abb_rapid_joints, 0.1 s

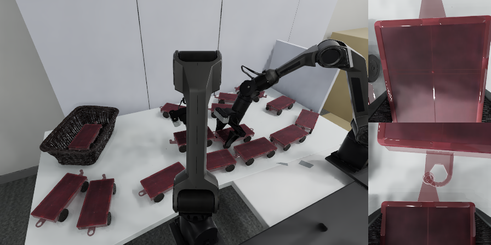R joints 40 121 -73 31 34 -73, 291 29 32, 0 42 -91, 100 -3 -1, 74. L joints -26 112 -71 0 58 -106, 307 158 66, -8 3 -100, 99 -13 -8, 74. Camera -229 435 569, 74 -33 -58, -41 -91 0
T_ROB_R: MoveAbsJ [40.0,121.0,-73.2,31.2,34.1,-73.3], vmax, fine, tool0;
T_ROB_R: g_MoveTo 74.0;
T_ROB_L: MoveAbsJ [-26.3,112.1,-71.2,-0.3,57.5,-106.2], vmax, fine, tool0;
T_ROB_L: g_MoveTo 74.1;

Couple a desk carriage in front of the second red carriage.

T_ROB_R: g_MoveTo 62.1;
T_ROB_L: MoveAbsJ [-26.3,112.2,-71.0,-0.7,57.8,-106.4], vmax, fine, tool0;
T_ROB_L: g_MoveTo 62.3;
